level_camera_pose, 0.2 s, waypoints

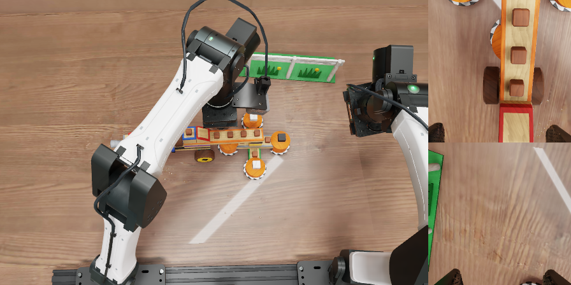R 308 736 331, 2 93 36, 20 35 -92, 44. L 13 723 319, 6 100 1, 4 1 -100, 58. Camera 903, 0 94 33, 100 0 0
R577684333502593536520535408044 L503681330506600501504501400058

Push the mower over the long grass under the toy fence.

L499680327501600501504501400057
